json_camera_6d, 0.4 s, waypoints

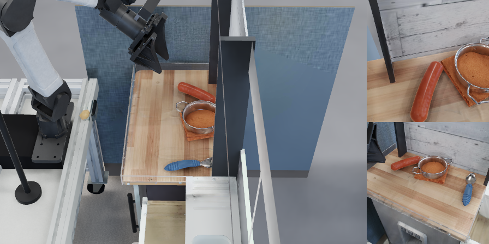R -58 -151 1254, 80 57 22, -29 67 -69, 56. Camera 881, 0 -70 -72
{"arm": {"position": [-0.058, -0.151, 1.254], "rotation": [0.534, -0.487, -0.691, -0.286, 0.665, -0.690], "gripper": 0.056}}

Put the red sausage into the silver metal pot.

{"arm": {"position": [0.015, -0.102, 1.290], "rotation": [0.549, -0.480, -0.684, -0.256, 0.683, -0.684], "gripper": 0.056}}
